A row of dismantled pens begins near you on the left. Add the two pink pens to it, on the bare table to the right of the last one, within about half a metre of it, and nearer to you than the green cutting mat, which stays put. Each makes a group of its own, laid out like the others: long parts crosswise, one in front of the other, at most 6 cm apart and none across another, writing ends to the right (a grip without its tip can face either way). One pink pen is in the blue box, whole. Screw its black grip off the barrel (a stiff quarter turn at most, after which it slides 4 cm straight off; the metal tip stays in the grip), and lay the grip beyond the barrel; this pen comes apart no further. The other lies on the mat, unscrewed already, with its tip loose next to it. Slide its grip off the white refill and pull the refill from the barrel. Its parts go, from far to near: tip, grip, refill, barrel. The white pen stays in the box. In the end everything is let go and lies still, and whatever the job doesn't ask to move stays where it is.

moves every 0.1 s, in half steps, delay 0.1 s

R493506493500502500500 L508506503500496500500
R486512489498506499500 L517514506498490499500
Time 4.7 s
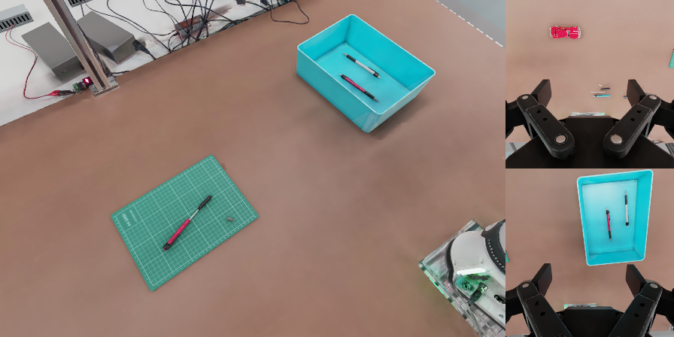C562 R561590413505600498584497554087e619523311 L347582261503600492585501553087e403520163

R470524473498512499500 L535530515497480498500
R454536464498518499500 L553542524495470497500
R440546452497524501493 L567552533496464495493
R433552445497526501493 L574558536497460493493
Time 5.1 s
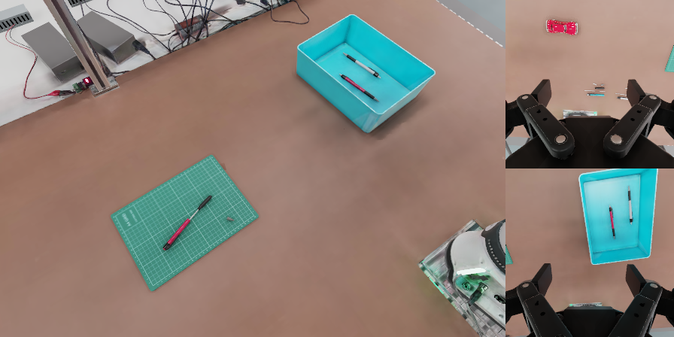C562 R558594410506600496587497549087e618524311 L352586263505599490579502561087e403521163

R440548450497526501494 L566552530497462493493
R438548449496526502500 L563550528497462493500
R438548449496528502500 L563548528497462493500
R437548450495528504500 L563546528500462493500
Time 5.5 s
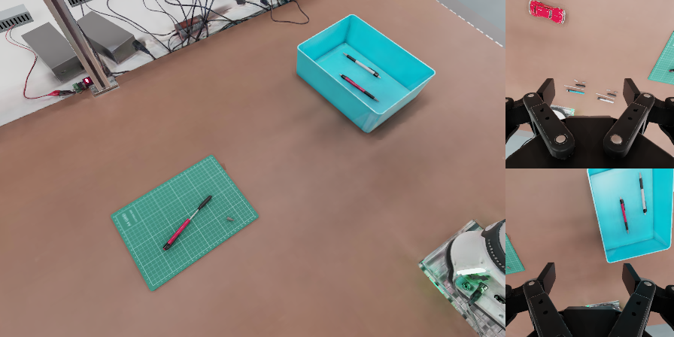C562 R549601402507600494592496539080e616524310 L362594267509599489566503575080e404521166

R435550446495528504493 L567550529498462492493
R431550444493528503493 L569552530498460492493
R433548445493528503494 L565550528498462492494
R433550445495528504500 L566550530498462492500
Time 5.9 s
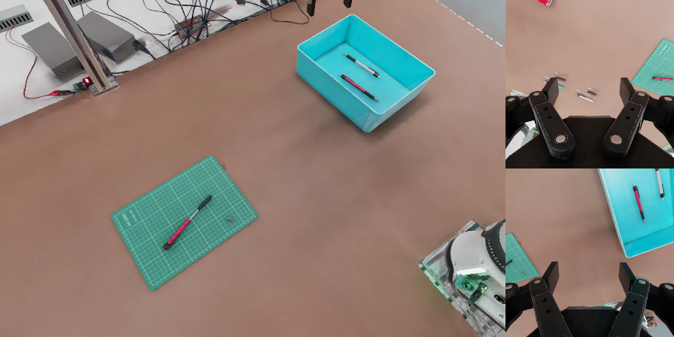C562 R541608395507599491596496527073e614524310 L371602271515598489551502586073e404521167

R430550446495528504500 L569550530498460492500
R435548446495528504500 L565548528500462493500
R433548445495528504492 L567548529500460493493
R431550444495530504492 L567550529500460493493
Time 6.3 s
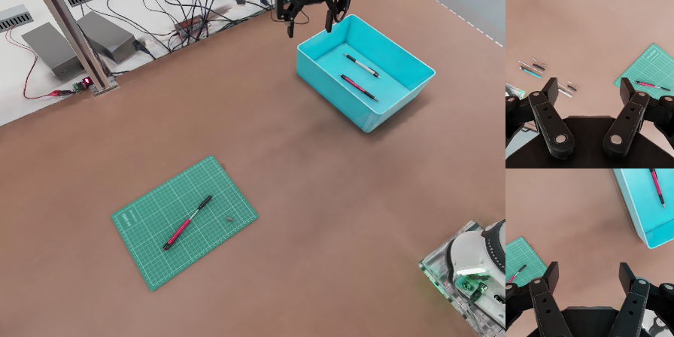C562 R531616387506599489599496514073e611525311 L381610276520598491533502594073e404522169

R435548446495528504493 L565548528500462493493
R434548444492530505500 L568548527501462491500
R434550444492530505500 L568550527499460490500
R436546447494528506500 L565548528499460490500
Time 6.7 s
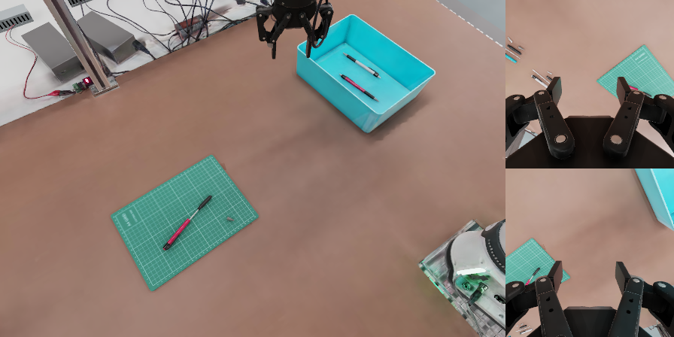C562 R522624380504599486600497501065e607527312 L390618280524597495515501599066e405522171

R435548446495528504493 L565550528501460491493
R432548443495530504493 L567550529501460491493
R434546444494528506494 L565548528501462491494
R432548443492528505500 L567548526501462491500
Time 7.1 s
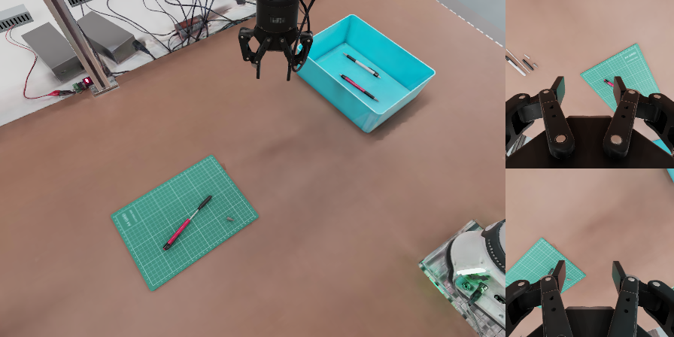C562 R513631372501599484599497488058e603528312 L400626284529596501496501600059e405523172

R434550444492530505500 L568548527501460491500
R436548447492530505500 L564548526503460492500
R433548445494530506492 L567548526503460492493
R432548443495530504492 L567550526503460492493
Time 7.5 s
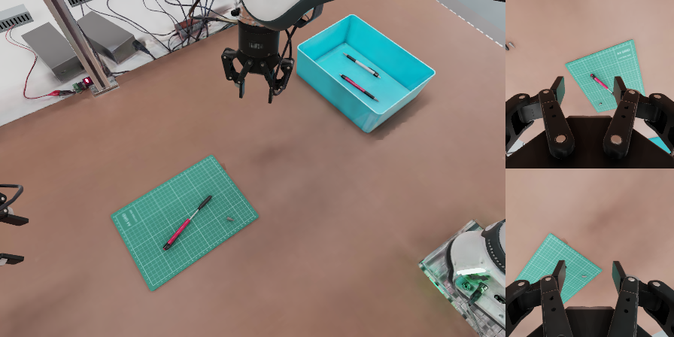C562 R504639364498598482597498475058e599530313 L409633288531595507477500597059e406523174

R436546445495528504493 L564548526503462492493
R434546444494528506500 L564548526503462492500
R432548443494530506500 L565550528504460490500
R437546446494530506500 L564548526504460490500
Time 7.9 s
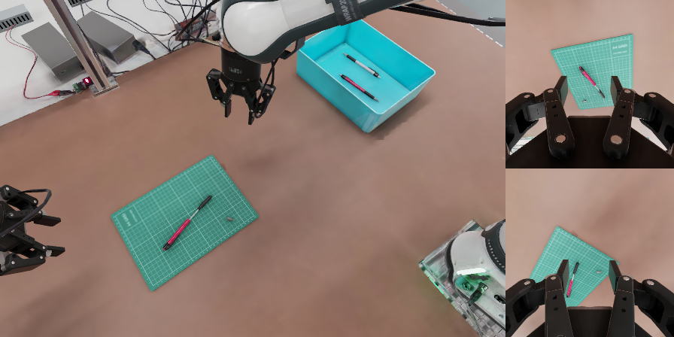C562 R495646357494598481593499463050e594533314 L419641293532593515459500591053e408524177

R436548445492528505493 L564550526503460492493
R434550444492528505493 L564550526503460492493
R436548447494528506494 L559546526504462493493
R435550449494526506500 L561550527504462493500
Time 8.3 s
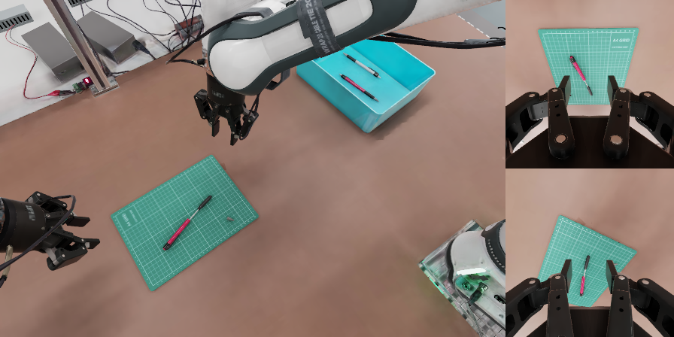C562 R486654349490598481587499451043e589536314 L429649297532592523442500581045e409526181

R434554448495524504500 L563554528504462493500
R443546456495520504500 L553546524504468493500
R447544461495516504500 L553554529503472495500
R447542464495514504500 L549558534503474495500
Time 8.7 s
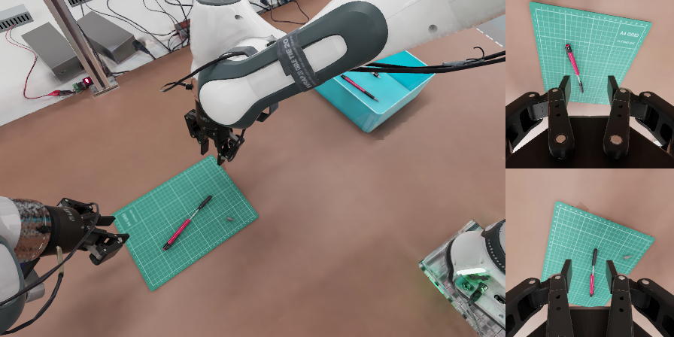C562 R480662342487597481582500443043e584540314 L438657300530591531429499570045e411529187

R453538470495512504500 L544556535503476495500
R454536471495510504500 L542556541503480495495
R456534472495510504500 L538552545503486495495
R458530476495508504500 L532544547502488497495
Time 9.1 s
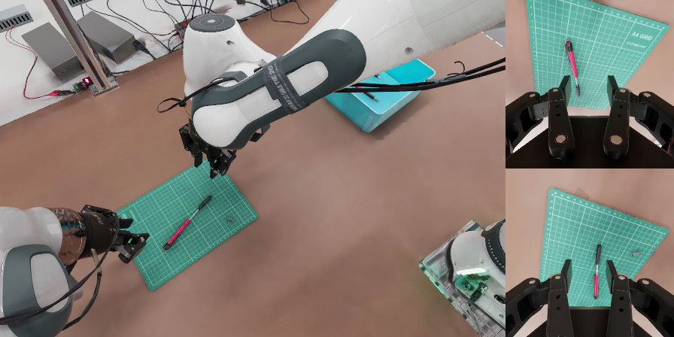C562 R475669337486597481580500440043e580543314 L444666303527590534422499563043e413534194

R467520481496508502500 L522530540502490497500
R469516485496506502500 L516524534502492497500
R471512486498506503500 L513520532502494497500
R473512487498506503500 L511516528
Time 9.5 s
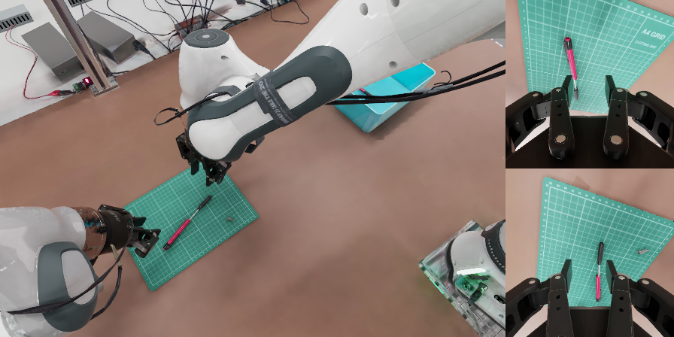C562 R473673335486597481579499439043e577546314 L447672306527590536421499561040e414538200

R474512488498506503500 L511516528
R477510488496506502500 L513514525
R476508489496504502500 L513512525
R476508489496504502500 L513512525
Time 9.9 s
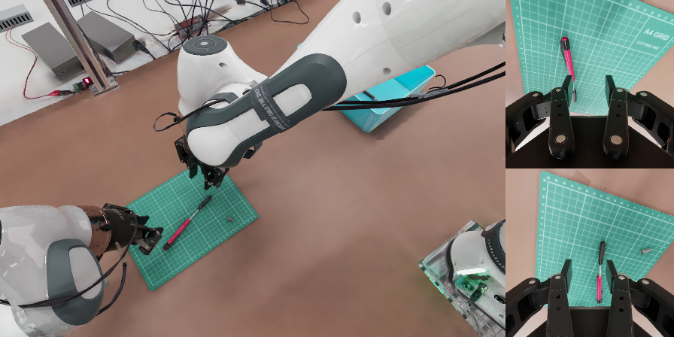C562 R472675334486597481579499439043e576547314 L448674308527589536420500560040e414541203

R474508488498504503500 L513514525
R476506489498504503500 L509510523
R478504490498506503500 L506506520
R481500493496506502500 L504502517
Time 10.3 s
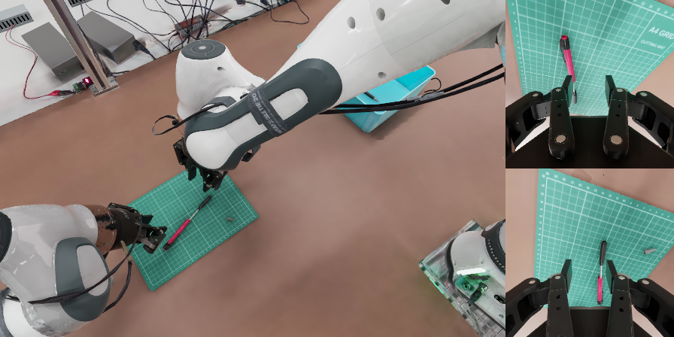C562 R471677333486597481579500439043e575548314 L449676309527589536420500560040e415542204

R483498494496506502500 L502498515
R482496495496504502500 L503498514
R482496495496504502500 L502500508
R484498495 L502500504
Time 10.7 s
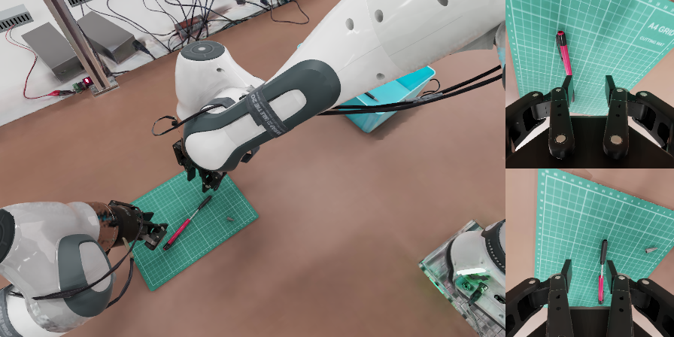C562 R470677333485597481579500438043e574549314 L449676311527589537420500559040e415543205

R492500495
R496502495
hold
hold
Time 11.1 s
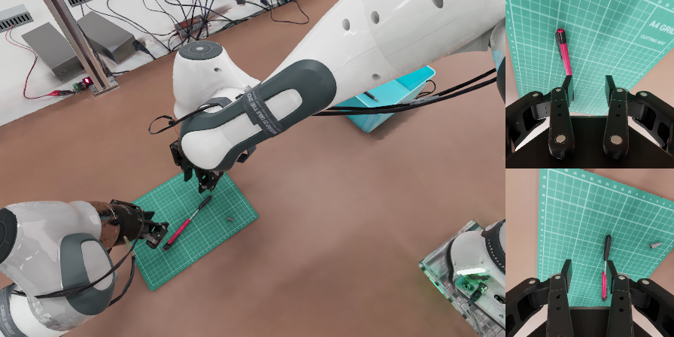C562 R469677332484597480578500437043e574549314 L450676312527589537419500559040e416543205

hold
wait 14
R504500498 L506502499496500502500
R506502494 L510504499495500504500
R506504494 L513506499494500506500
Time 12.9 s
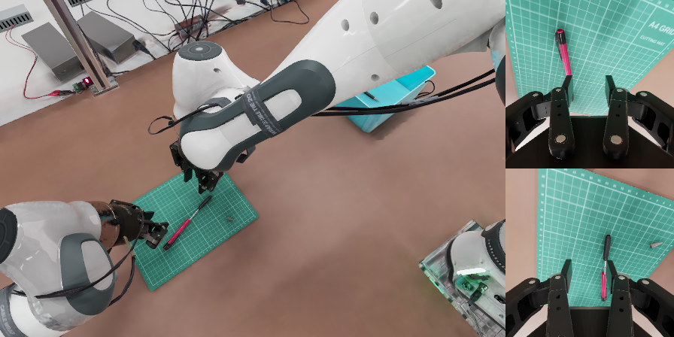C562 R469677332484597479578499438043e574550314 L449677312526589537419500558040e416544205

R508506491 L519506500492502505500
R510508488 L519506500491504506500
R510508488 L513504501492504505500
R512512484 L511506502491504506500
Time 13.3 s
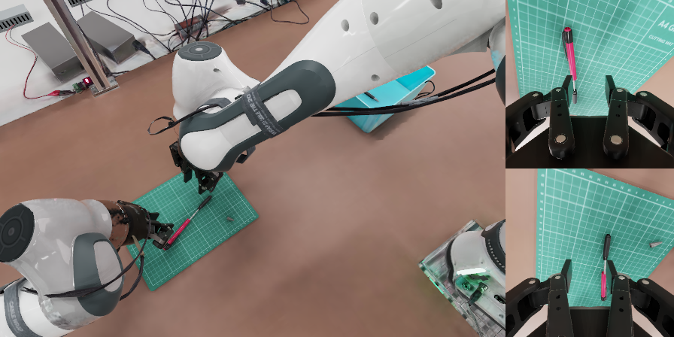C562 R469677332484597479578499438043e574550314 L452677311525591535418500558040e420544205

R514512485 L511510502491502506500
R513512487 L510510504491502506500
R513512487 L512512503491502506500
R513512487 L514514504490504508500
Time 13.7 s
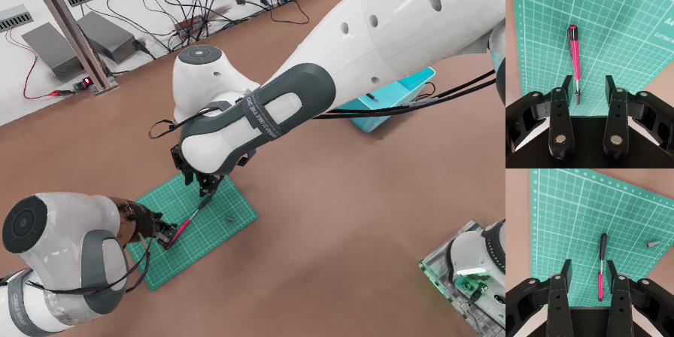C562 R469678330485597479578498438043e574550313 L454677311523592532418500558040e424544205

R510512488 L511514505490504508500
R510512488 L510516506490502508500
R510512488 L510518506490502508500
R509510489 L508518505491502506500
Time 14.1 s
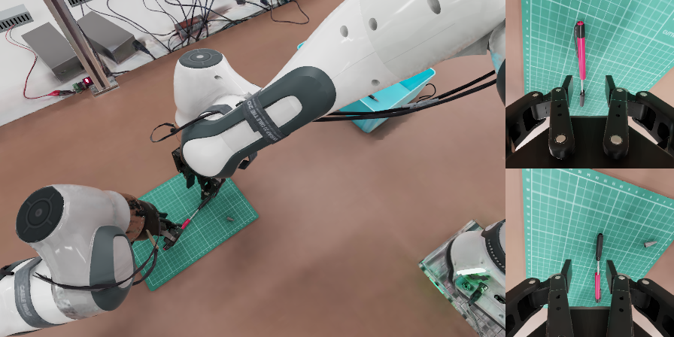C562 R470679329486597478579498438043e573550313 L457678311521593529419501558040e427545205

R512510489502504504500 L508518505490502508500
R512510489502504504500 L508518505490504508500
R512510489 L506516506492502509500
R512510489 L508516505492502509500
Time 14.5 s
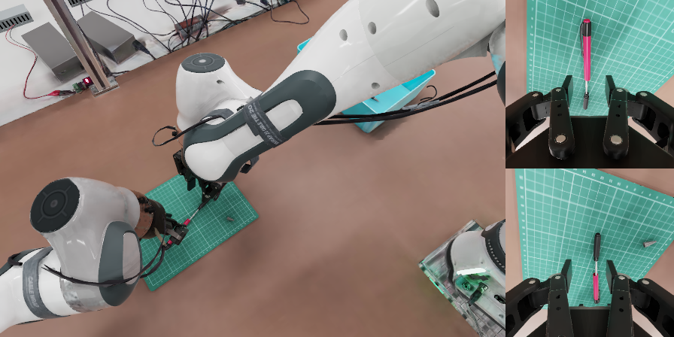C562 R471680328485596478578498438043e573550313 L459679311519595525419501558040e429546205

R513508487 L508516505491502511500
R512508489 L507516504492502509500
R511512490 L501520506493502507500
R510514495 L497524505494502506500
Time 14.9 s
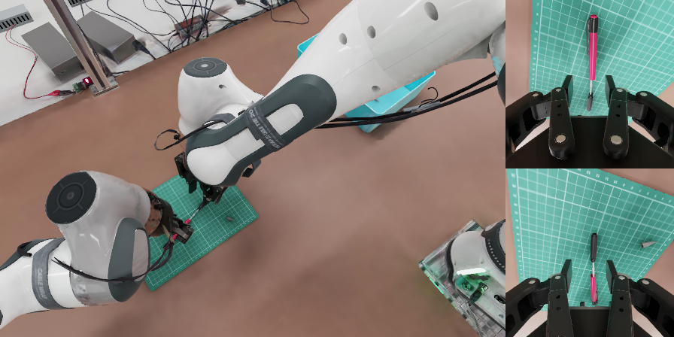C562 R471681327485596478578498438043e573550313 L462680311517596523419501558040e432547206

R509514496 L491526504496502507500
R507518497 L490526505497502505500
R507522497 L490528505497502505500
R504524498 L491524506497502505500
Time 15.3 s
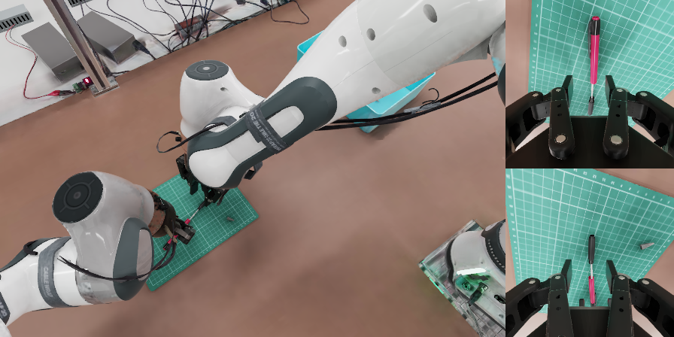C562 R472682326485596478578498437043e573550313 L462682311517596522419501558040e433549206

R504528498 L493524507
R501530498 L493526507
R501528498 L493522507
R499530497 L493524507
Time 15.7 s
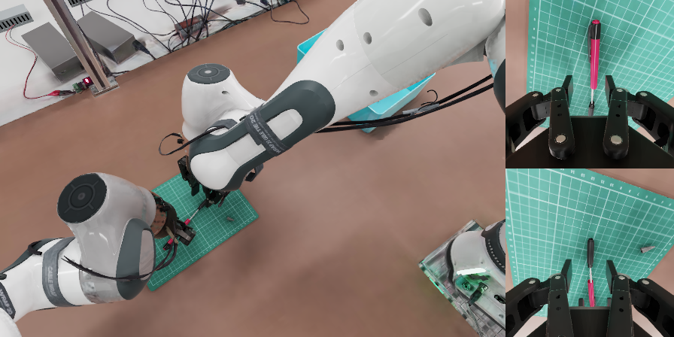C562 R472684326485597478578498437043e573550313 L462685311517596521419501558040e433550207

R499530497 L493526507
R499526497 L495524508
R499528497 L495526508
R497528498 L495526508
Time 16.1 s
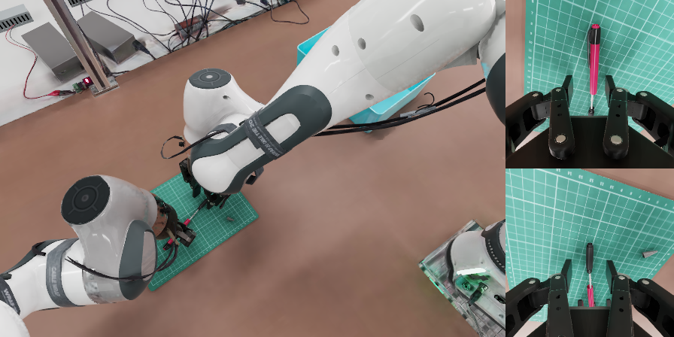C562 R473687326485597478577498437043e572552313 L461687311516597521418501558040e433551208

R497526498 L496524510
R497528498 L497524508
R496530500 L497526508
R496526500 L499522509
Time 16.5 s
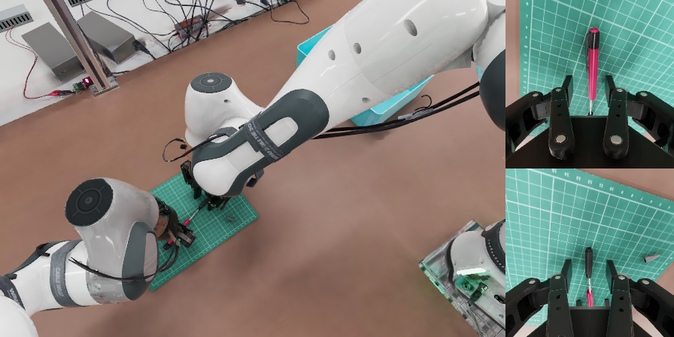C562 R473689326486597479577497437043e571553314 L461690311515597521418501558040e434552209

R494528498 L500524507
R494528498 L498530506
R494530498 L498532506
R494536498 L498538506
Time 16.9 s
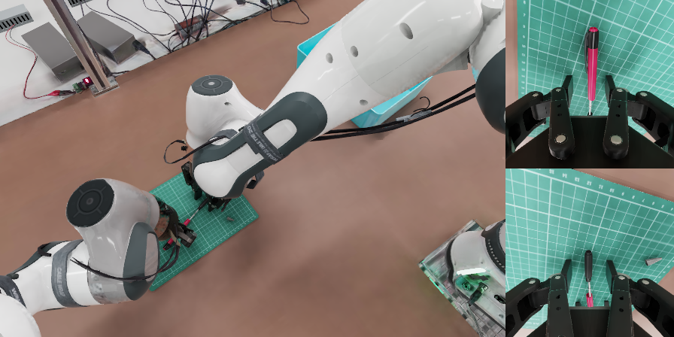C562 R473690326485597479577498436043e571553314 L461690311515597521418500558040e434553210

R500500500500500500500 L500500500500500500500
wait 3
L501506498
L499512497
L498516499
L497520501
L496526500
L496530500
L496536500
L500500500
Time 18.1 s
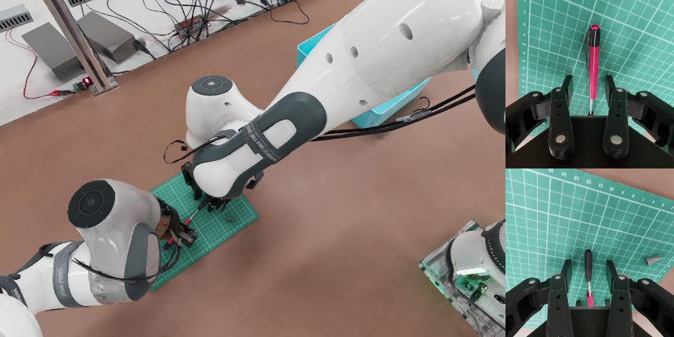C562 R473690326485597478577497436043e571553314 L462690311516596522418500558040e434553210

hold
hold
hold
R503498499502498501488 L497498501499502502492
R504494498504498505488 L496494502499504502492
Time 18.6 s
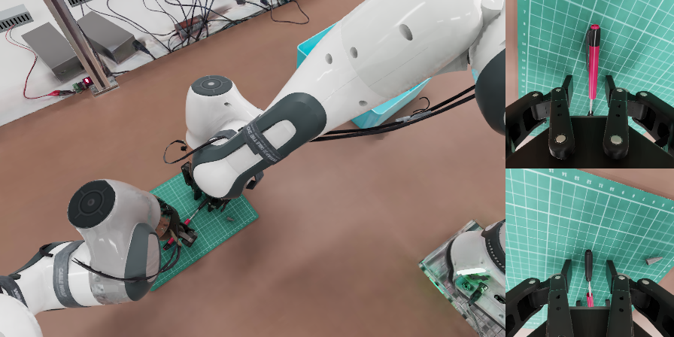C562 R473690326485597479577498436043e571553313 L462690312516596522418500558039e434553210

R504494498502498504478 L496496502499504502481
R507498497502498504488 L496498500496504502488
R507498497503498502486 L494500498496504502485
R508500498 L494500498
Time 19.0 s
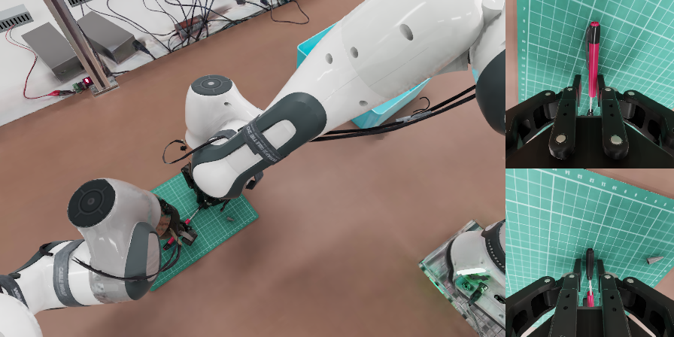C562 R473690326485597479578498437020e571553313 L462689312516596522418500558020e434553210

R508500498503500502492 L493500500499504502493
R508500498 L493500500
R508500498503500502493 L493500500499502502493
R508500498 L494500498
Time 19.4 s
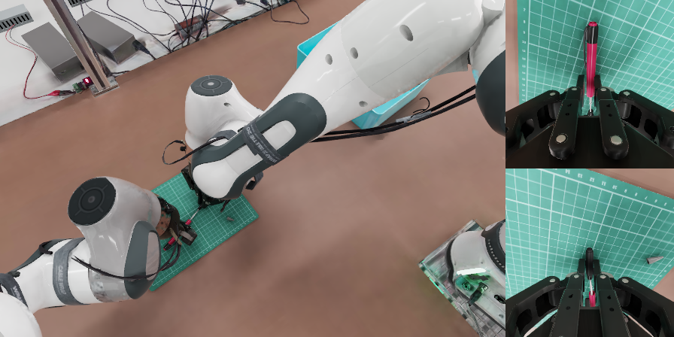C562 R473690326485597479578498437011e571553313 L462689312515596521419500558012e434553210

R508500498502500501489 L496500500500502500488
R510500499502500501491 L500500500500502500491
R510500499500500500491 L500500500500502500491
R508500498500500500491 L500500500500502500491
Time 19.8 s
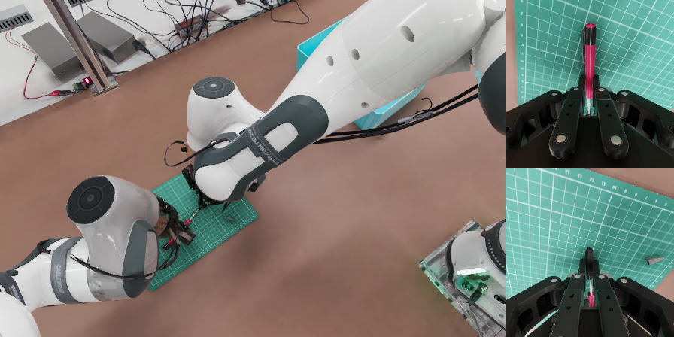C562 R473690326484597480578500437009e571553313 L461689312515597521419500559009e434553210

R506500499
hold
hold
hold
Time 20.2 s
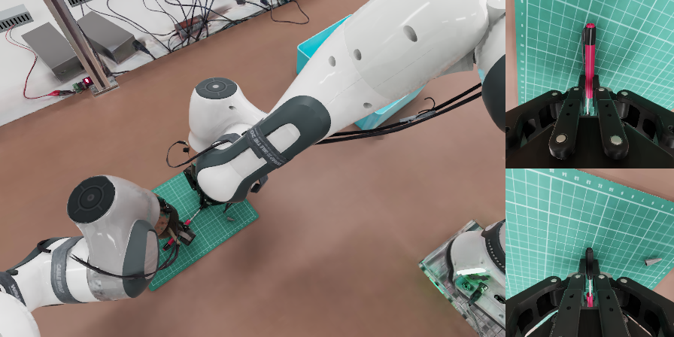C562 R473690326484597481577500437009e571552313 L461689312515597520419500559009e434553210

hold
R502490501 L500490500
R502480501 L498482499
R508478510 L492478490
R514476519 L484478480
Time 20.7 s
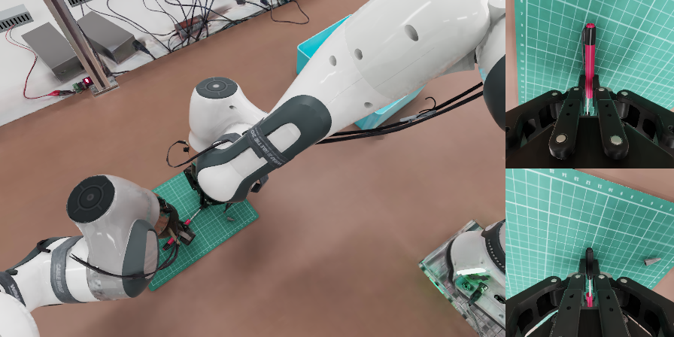C562 R474689326483597481577501437009e571552313 L461689312515597521420500559009e433553210

R522482526 L477482469
R527488529 L474488459
R526492526 L473492457
R520494520 L476492459
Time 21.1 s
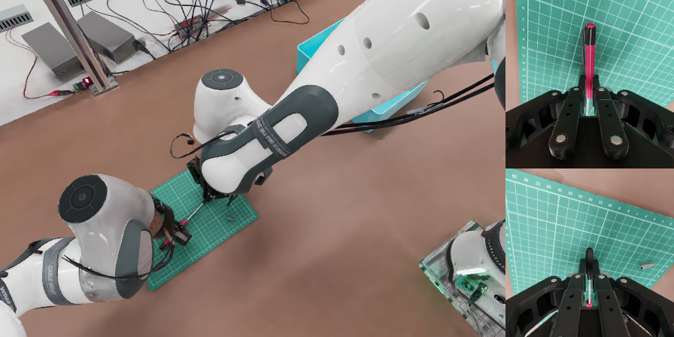C562 R476687330483597481577501437009e573550313 L459687310515597520420500560009e432551209

R513494513 L484490466
R511492509 L486490470
R508492510 L488490471
R509492513 L486490470
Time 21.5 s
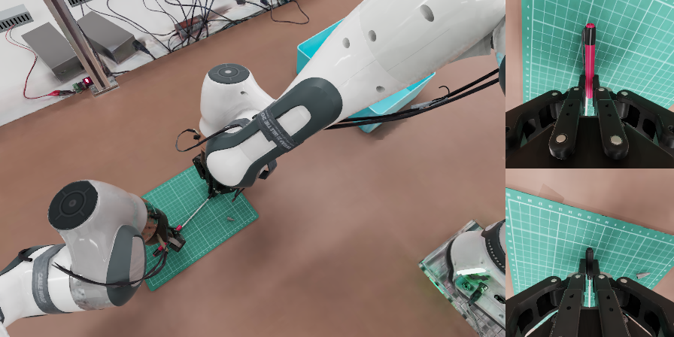C562 R479688332484597481578501437009e575549315 L456687307515597519420500560009e431549207

R506490513 L489492469
R501490513 L495492471
R497490508 L499492476
R495490504 L503492481
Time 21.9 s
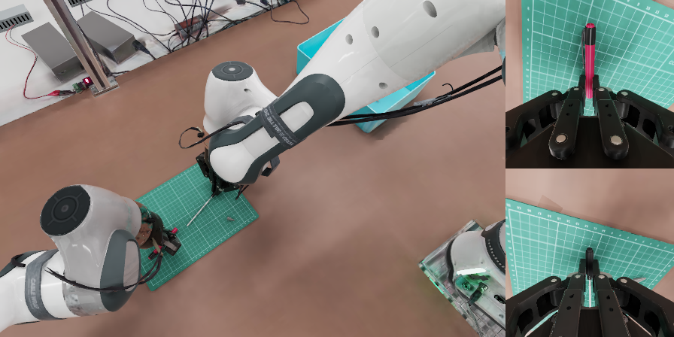C562 R481688334484597481578500437009e575548315 L454687306514597519420500560009e430548207

R492490502 L505492482
R492490502 L504492483
R492492502 L504492483
R493494503 L500494488
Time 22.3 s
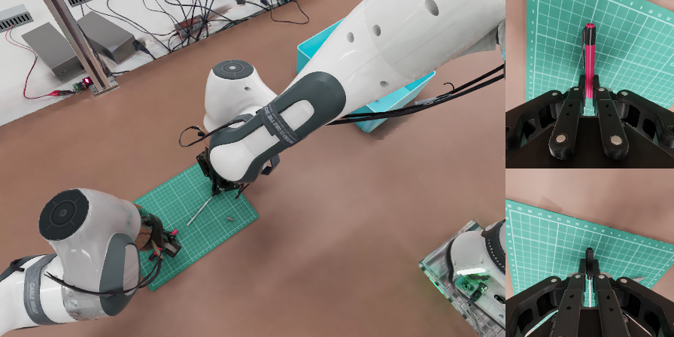C562 R481687334484597481578500437009e576548315 L454687305515597520420500560009e430547206

R493498503 L500496493
R493500503
R493502500
R491502499 L502502504
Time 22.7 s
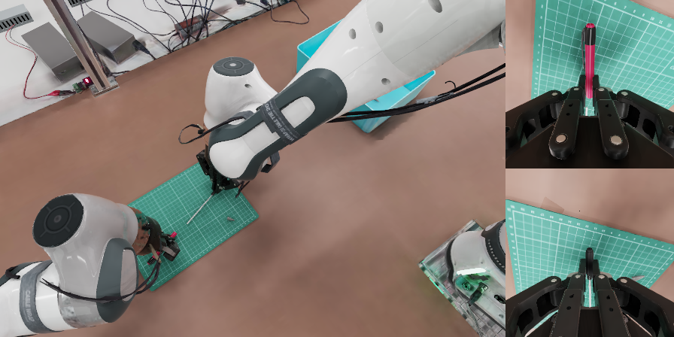C562 R481686334484597480578500437009e576548315 L454686303515597520419500559009e430546205

R492502497 L502502504
R494502498 L502502504
R496504500 L502502504
R497506501 L502502504
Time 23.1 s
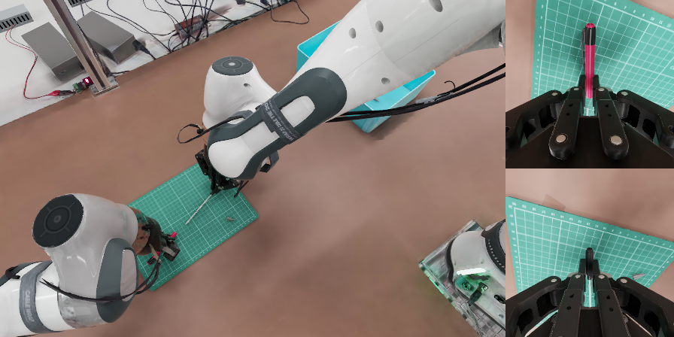C562 R480686334484597480578500437009e576548315 L454686303515597520419500559009e430546205

R497506501 L502502504
R497506501 L502502504
R497506501 L502502504
R497506501 L502502504
R497504501 L502502504
L500502504
L500502504
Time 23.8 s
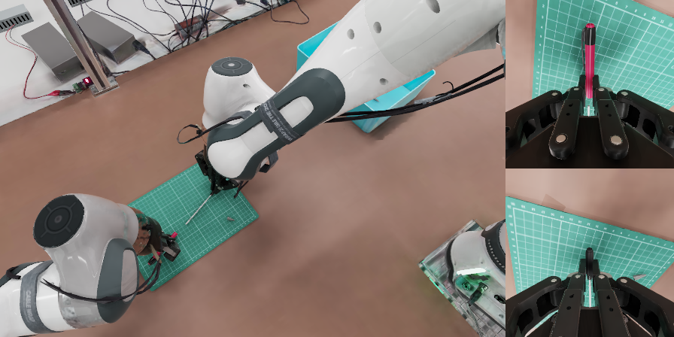C562 R480686334484597480578500437009e576548315 L455686303515597520420500559009e430546205

L500502504
L500502504
L500502504
L502492497
L504480490
L512462470500506500492
L519442448500508500492
